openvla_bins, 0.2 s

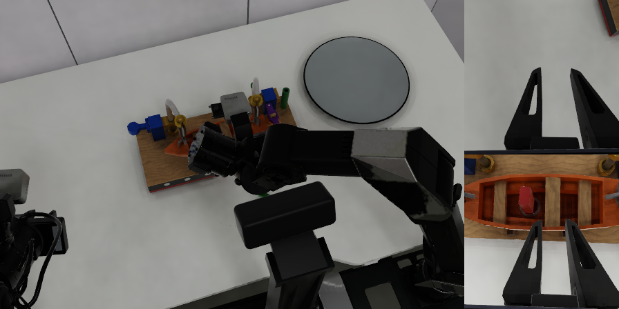R 2 -22 889, -21 -28 94, 96 -25 14, 22. L -286 92 757, -3 -31 95, 100 -4 2, 29. Camera 902, 0 -45 -89

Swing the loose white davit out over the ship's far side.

141 122 124 129 127 126 55 132 114 135 136 128 134 0
